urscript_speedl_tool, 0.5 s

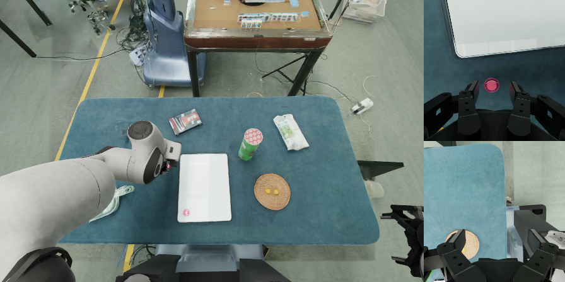R 443 544 -30, 1 100 0, -6 0 -100, 85. L -211 794 243, -1 100 0, -11 0 -99, 44. Camera 860, -2 91 40, 100 2 0

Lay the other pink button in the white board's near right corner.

speedl(in_tool([0.000, 0.000, 0.000, 0.00, 0.00, 0.00]), a=5) # right
rq_move(0) # right
speedl(in_tool([-0.025, -0.003, 0.053, 0.00, 0.00, 0.00]), a=5) # left
rq_move(123) # left
